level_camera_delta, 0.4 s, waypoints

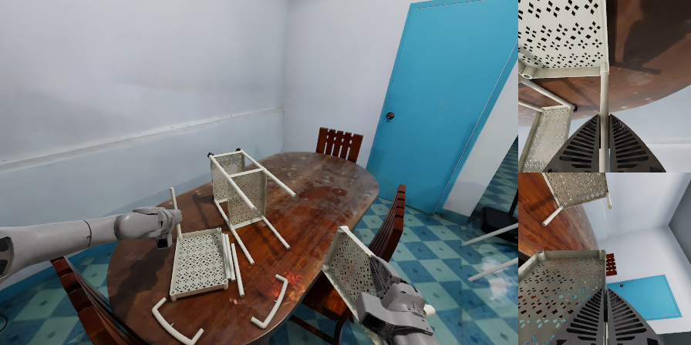R 331 481 411, 16 12 98, 22 -97 8, 2. L -356 593 724, -14 59 80, -98 1 -17, 13. Base. Camera 728, 1 45 89, 100 -1 0

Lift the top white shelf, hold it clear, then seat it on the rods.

R500500500500500500498 L502505486511499502487
